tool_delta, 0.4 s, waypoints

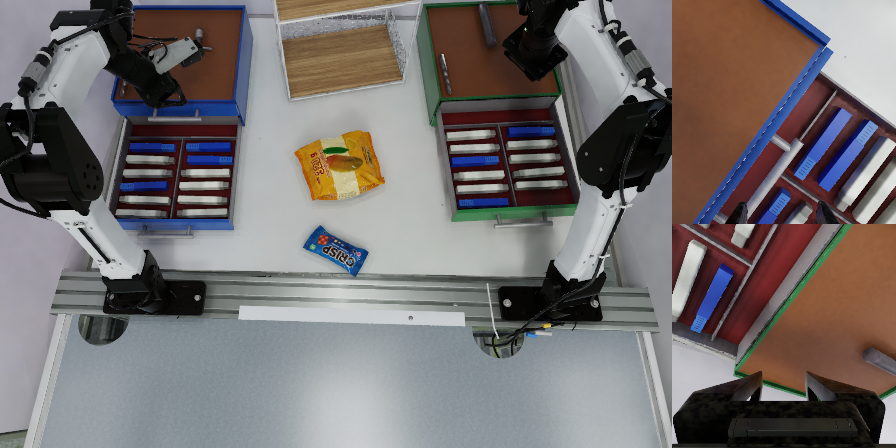R 391 704 612, 28 91 30, -61 -8 79, 37. L -334 730 564, 28 93 23, 58 3 -82, 37. Camera 898, 0 94 35, 100 0 0

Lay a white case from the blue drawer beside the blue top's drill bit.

R574398561526507557501 L410590576481497559501
